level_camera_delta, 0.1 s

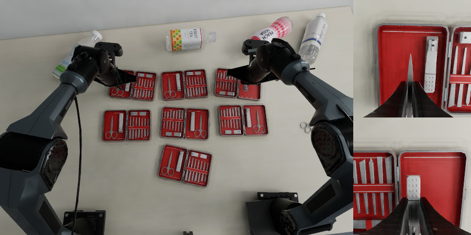R 239 657 295, 4 99 14, 99 -3 -12, 13. L -213 656 290, 0 99 16, 100 1 -9, 5. Camera 702, -1 97 24, 100 1 0

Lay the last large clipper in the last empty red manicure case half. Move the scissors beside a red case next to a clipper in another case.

R499496509502499502487 L500497506502500499495
